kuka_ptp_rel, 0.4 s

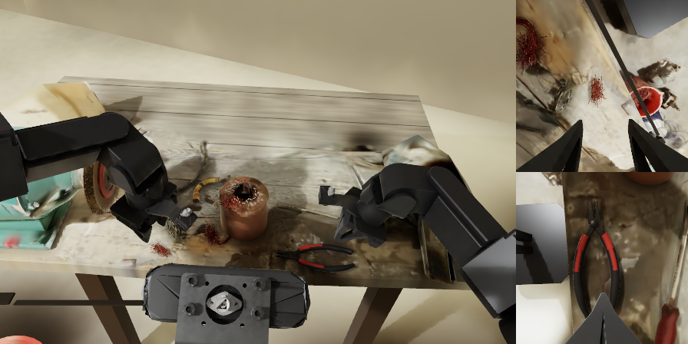R joints -47 35 47 -72 -57 64 69, 458 -177 65, 1 42 -91, 100 -4 -1, 0. L joints 79 -36 -95 83 51 -67 -56, 434 180 94, -1 -1 -100, -88 48 0, 42. Camera -23 -16 729, 70 1 -72, 4 -100 3

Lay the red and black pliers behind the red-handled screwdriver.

R: PTP_REL {A1 0.53, A2 -0.49, A3 0.02, A4 -1.02, A5 0.43, A6 -0.24, A7 -0.30}
R: GRIP(52.5)
L: GRIP(43.7)
